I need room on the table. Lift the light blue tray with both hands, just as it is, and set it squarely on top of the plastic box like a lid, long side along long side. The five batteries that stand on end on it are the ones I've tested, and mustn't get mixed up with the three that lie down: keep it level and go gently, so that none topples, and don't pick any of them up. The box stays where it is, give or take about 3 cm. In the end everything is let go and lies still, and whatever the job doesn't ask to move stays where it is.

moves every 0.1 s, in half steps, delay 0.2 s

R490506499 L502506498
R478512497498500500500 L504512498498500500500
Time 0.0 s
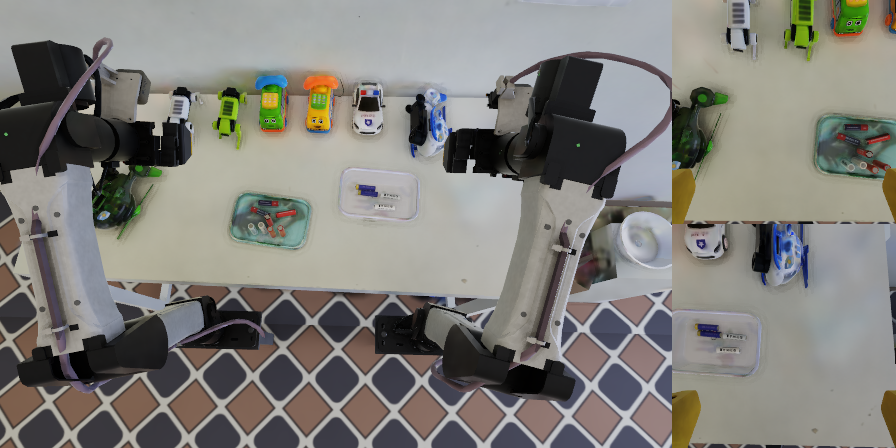C571 R565638327502589546600499498095 L429636333501587549600503493094

R454522493496502500491 L506524494496502500491
R436526490498506500491 L508528494498502502491
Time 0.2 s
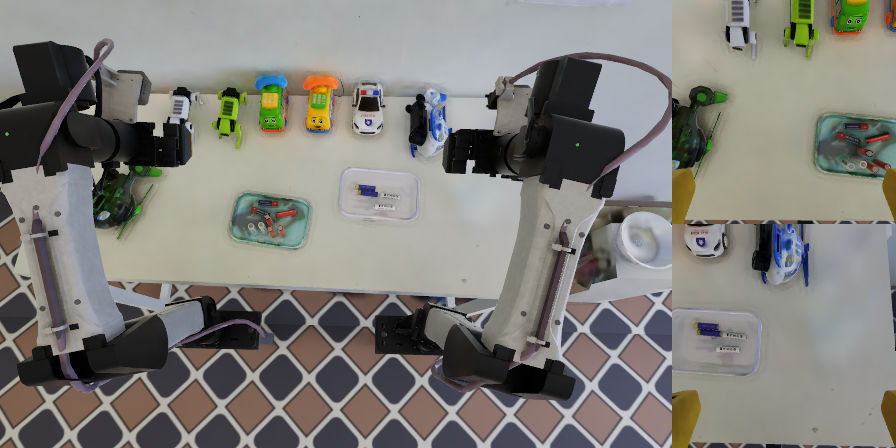C571 R564640327501590544600499499095 L429638333502588547600502493094

R447520489500510498495 L510524493498502502495
R451522489500514498490 L513520489500502502490
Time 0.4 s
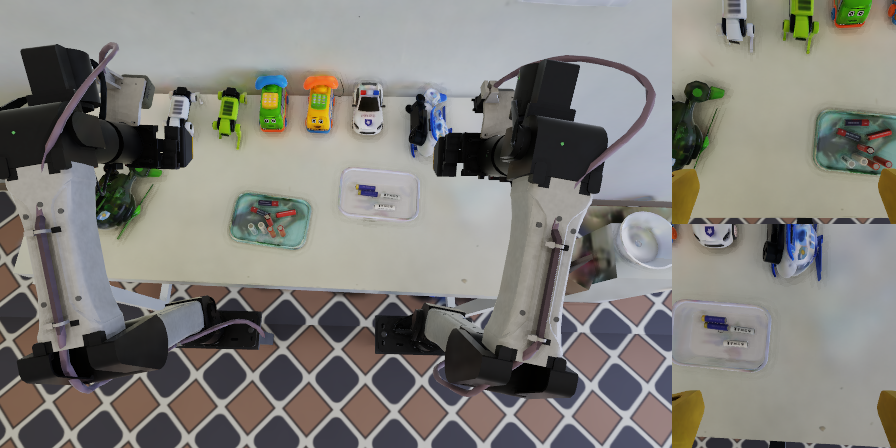C571 R557643326499591542600500502086 L429642333502589545600501492085

R449526489498516498490 L511522489500500502490
R439534488496516498495 L513528487500500502500
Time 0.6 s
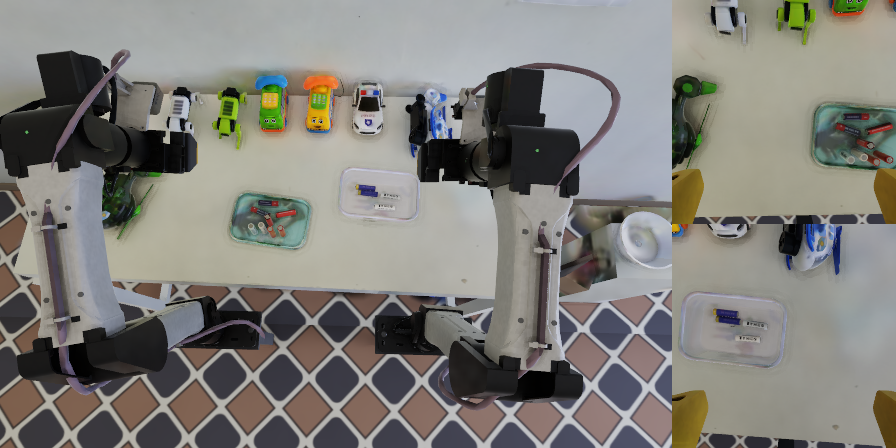C571 R552645326499591541600500502081 L430645332503590543600501491080

R460522492500516498500 L509518490
R460522494502518498490 L509518490500500502491
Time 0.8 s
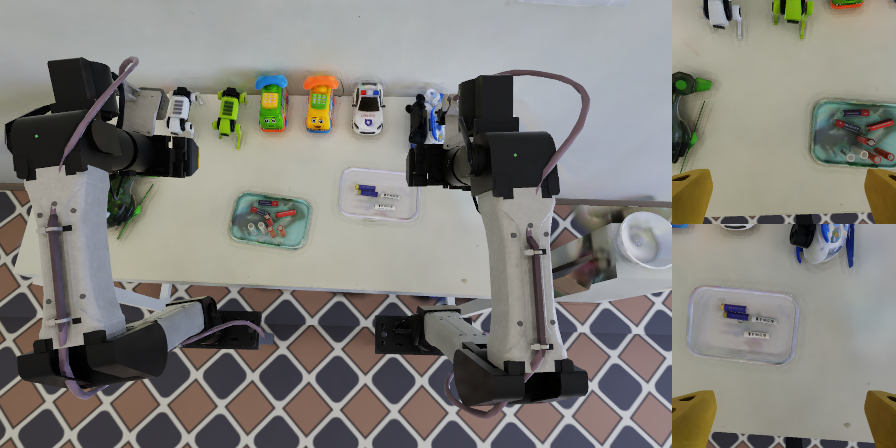C571 R546649324499592538600500502077 L432648331503591541599501490076

R454524493502518498490 L509522490500500502491
R440530490500516498495 L511530489498500502500
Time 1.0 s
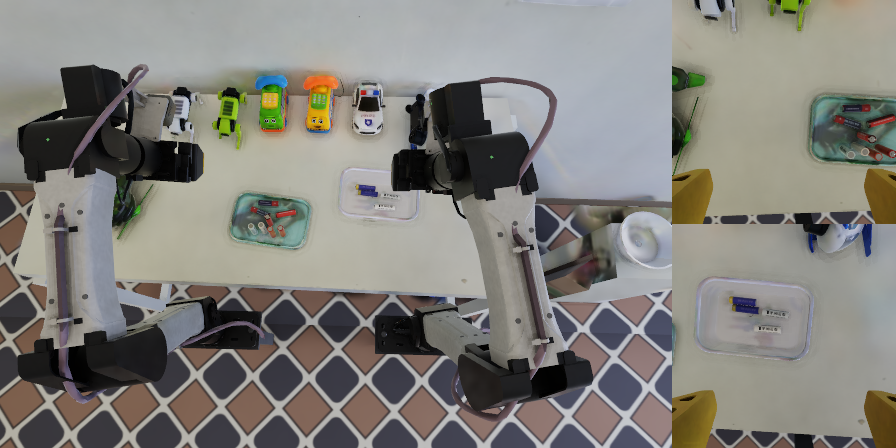C571 R542651324500593537600499500072 L432650331503592540599501489071

R462520496500516498500 L506518492
R462524498500516498491 L506518492502498502491
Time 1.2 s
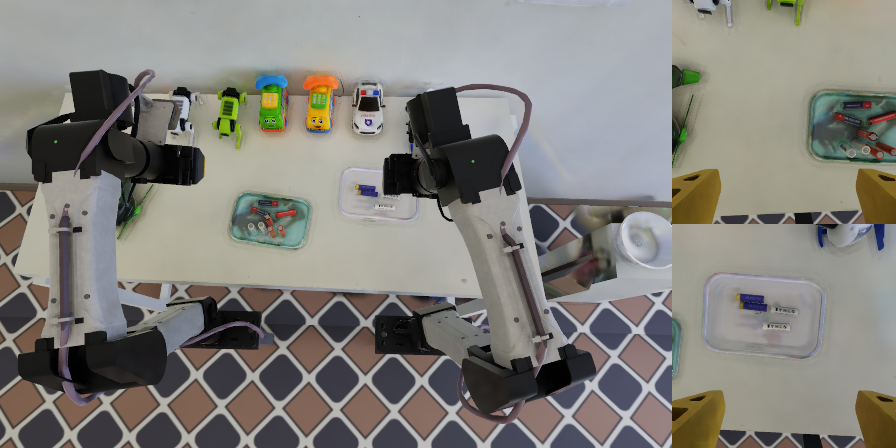C571 R536654322500593536600499500068 L433654330504593538599501488067

R452532499500516498491 L508522492502500502491
R438542496496514498500 L511532489500500502500
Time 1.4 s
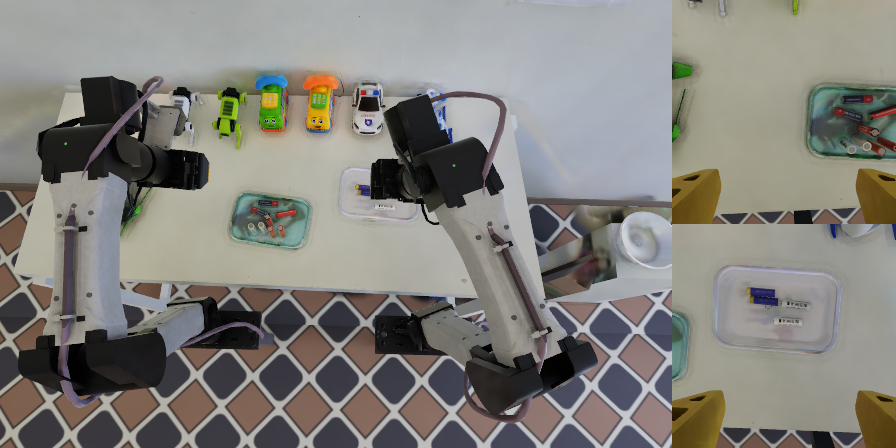C571 R533656322501593536600500498063 L434656330503593537599501488062

R436546496496516498492 L511534491498500502492
R438544496498516498492 L511534491498500502492
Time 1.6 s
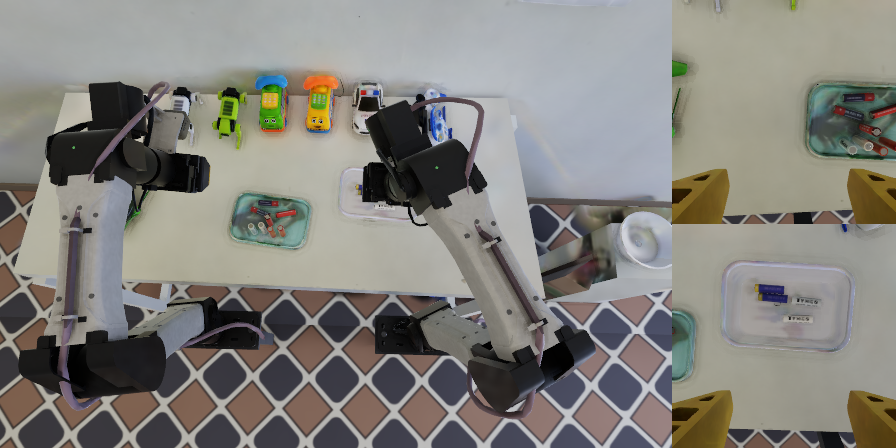C571 R526659321501594533600499499060 L435660329504594535599501487058

R440542496498516498500 L511532491498500502500
R440542496498516498491 L511534491500500502492
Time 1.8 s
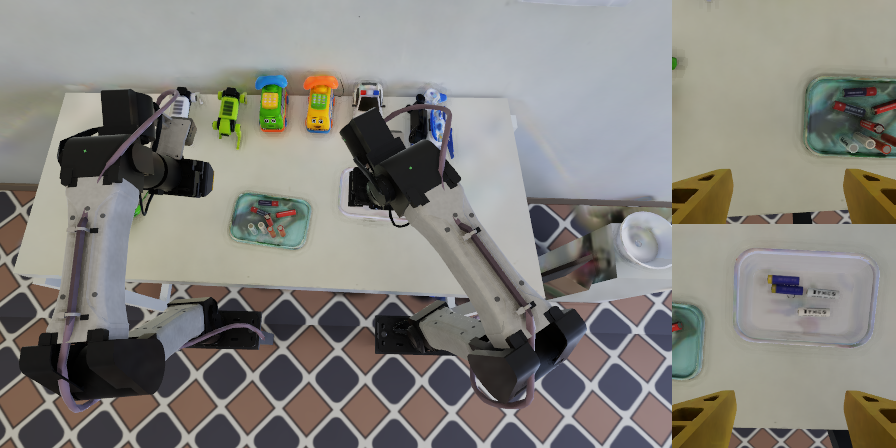C571 R520663320502595531600499497052 L436664328504594533599501486051

R438546498498516498491 L511536491500500502492
R442544497498514498500 L509534490500500502500
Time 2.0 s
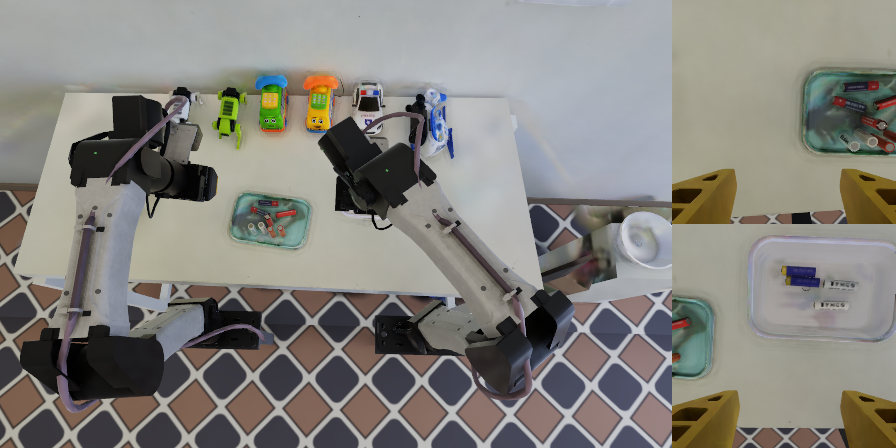C571 R515667319502596529600499496048 L437668327504595531599501485047

R442546497500514498493 L508534492498500502493
R440546496500512498493 L508536492498500502493
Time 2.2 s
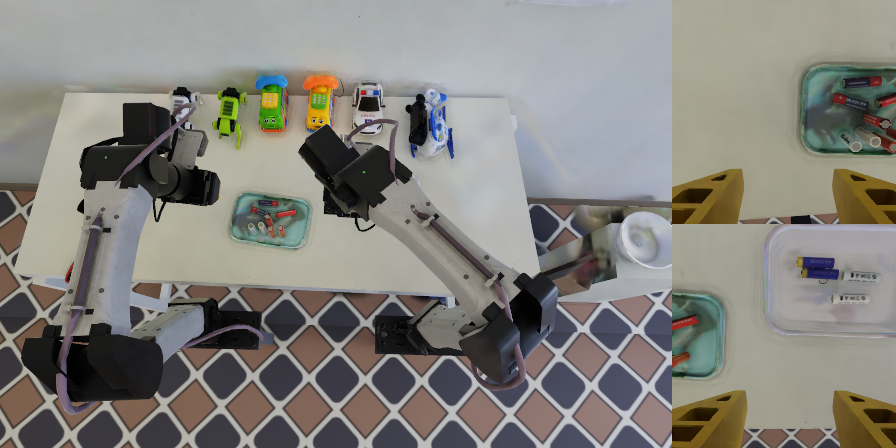C571 R509671318503596527600499495044 L438672326504596529599500485043

R446542497500512498500 L508534492
R446546497498512498493 L508538492498498502493
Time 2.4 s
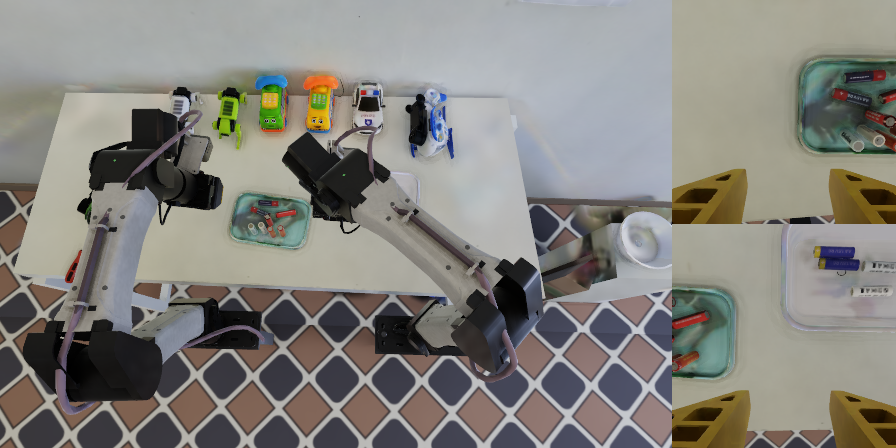C571 R503675318503596526600499493038 L439676326504596527599500484037

R448542499500512498493 L508538494500498502493
R450540499500510498500 L508534496500498502500
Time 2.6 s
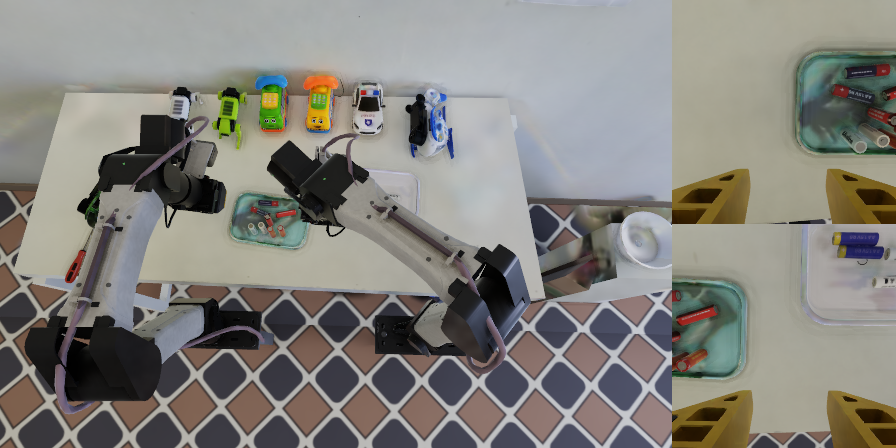C571 R499679317504597524600498492035 L440680325504597526599500483033

R456530501502508500494 L506532496498498502495
R460522504504508502494 L504526498500498502495
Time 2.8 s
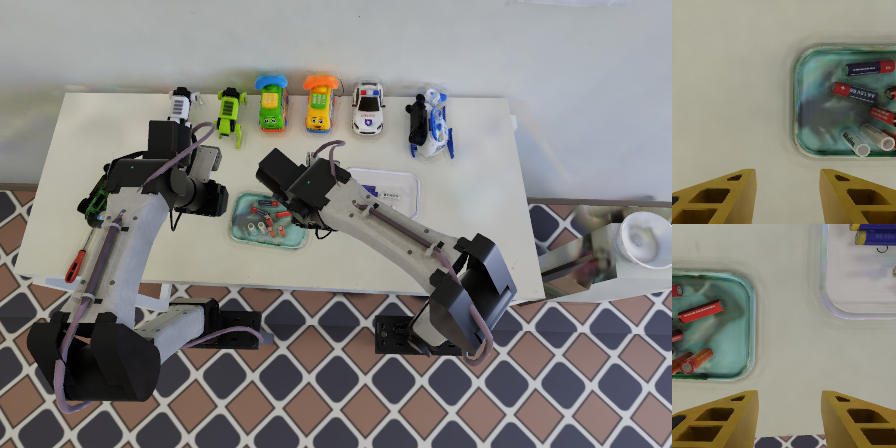C571 R495684316505597522600496491032 L441683324504597525599500483030

R466514506506506502500 L502524498
R470510506504506502500 L502520498498500502500
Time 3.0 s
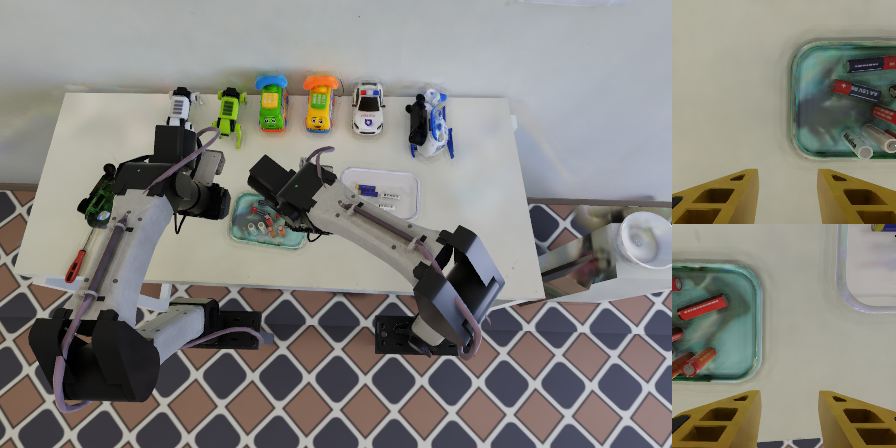C571 R492686315506598521599496490027 L441686324504597524599500483026

R474506506504506502500 L502516500
R473504508506504502500 L502514502
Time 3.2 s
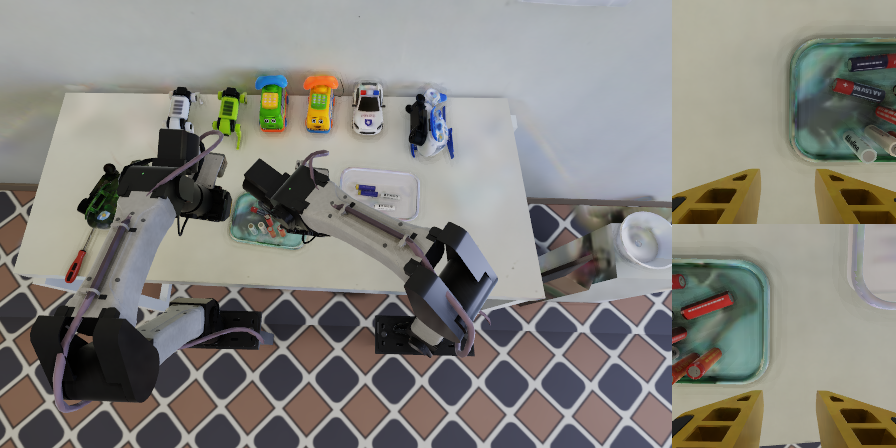C571 R491688315506598521599496489027 L441688323504597524599500483026

R473498510506504504500 L502512500
R475498509506502504500 L500510500
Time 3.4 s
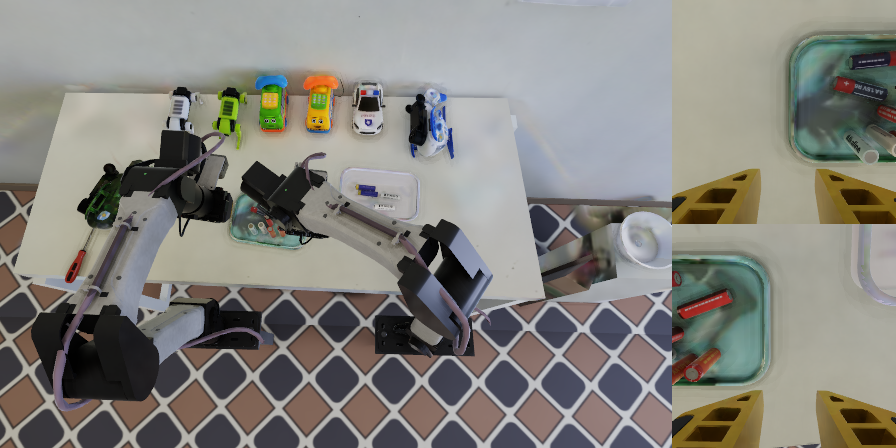C571 R490690315507598520599495488027 L441689323504597523598500483026

R475500511506502504500 L500512502
R473502508506502504500 L502514502
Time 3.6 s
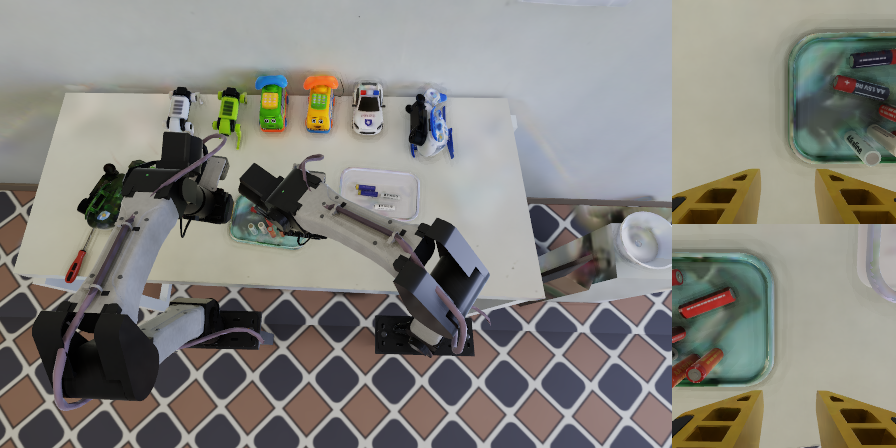C571 R490691315507598520599495488027 L442690323504597523598500482026

R478500507506502502500 L500512500
R482496507506502502500 L500506500
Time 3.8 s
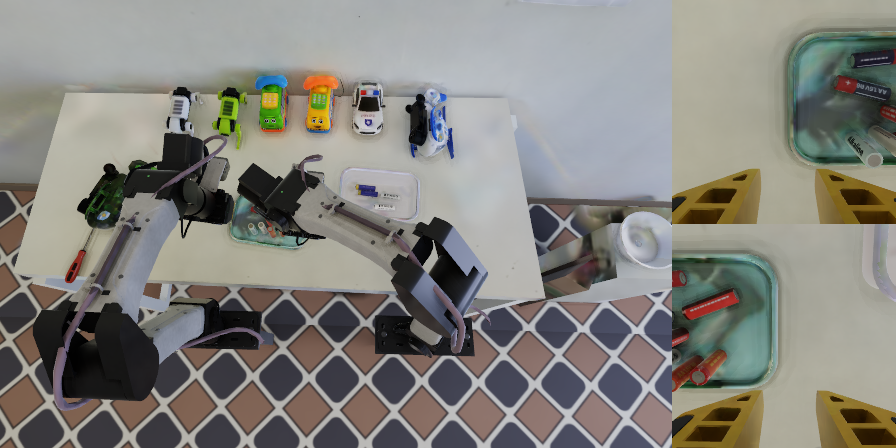C571 R488691315506598520599496488027 L442691323504597523598500482026

R484492507506502502500
R485492509506502502500 L500500504
